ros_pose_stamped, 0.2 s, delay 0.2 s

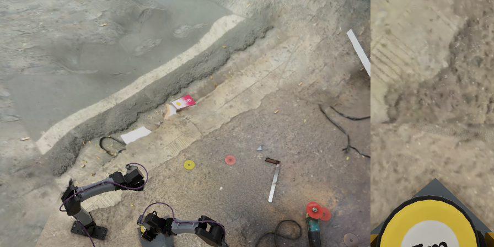R 62 77 61, 8 62 -78, 99 -13 0, 65. L 269 214 156, 51 6 -86, 9 -100 -1, 92. Camera -558 -292 1995, 57 14 -81, 24 -97 0
right_pose: {position: {x: 0.0619, y: 0.0765, z: 0.0614}, orientation: {x: -0.708, y: -0.622, z: -0.249, w: 0.222}}
right_gripper: {position: 0.0648}
left_pose: {position: {x: 0.2690, y: 0.2144, z: 0.1560}, orientation: {x: -0.964, y: -0.044, z: -0.263, w: 0.017}}
left_gripper: {position: 0.0920}

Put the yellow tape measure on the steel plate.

right_pose: {position: {x: 0.0606, y: 0.0739, z: 0.0333}, orientation: {x: -0.712, y: -0.625, z: -0.239, w: 0.212}}
right_gripper: {position: 0.0797}
left_pose: {position: {x: 0.2689, y: 0.2146, z: 0.1558}, orientation: {x: -0.964, y: -0.043, z: -0.263, w: 0.017}}
left_gripper: {position: 0.0929}
